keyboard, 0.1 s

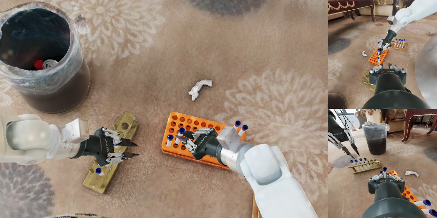R 44 1086 369, -62 63 46, 63 6 78, 12. L -75 1009 302, 69 71 13, 17 1 -98, 25. Camera 1212, 0 92 38, 100 0 0

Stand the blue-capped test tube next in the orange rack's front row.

R> s2 x12
